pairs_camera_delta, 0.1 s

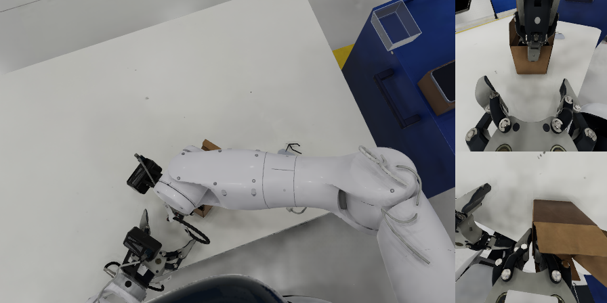R -82 116 1076, -5 29 96, 54 -80 27, 2. L -115 159 1076, 54 -75 39, 83 53 -14, 115. Camera 1126, 0 -27 -96

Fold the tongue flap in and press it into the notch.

R: position x=+0 y=-2 z=+1 rotation rx=+0.2 ry=+0.0 rz=+0.1 grip=-2 | L: position x=+2 y=+1 z=+2 rotation rx=-0.4 ry=+0.4 rz=-0.1 grip=+1
